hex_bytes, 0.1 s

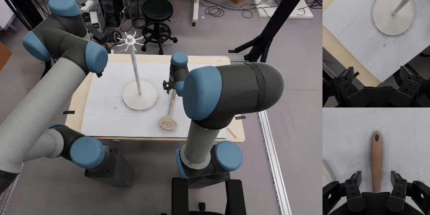R 95 914 562, 0 100 0, 98 0 -21, 55. L -278 632 502, -1 100 0, 74 1 -67, 85. Camera 948, 2 89 45, 100 -2 0

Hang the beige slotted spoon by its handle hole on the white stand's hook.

7FF80180A8008008005A5800800800800800800002
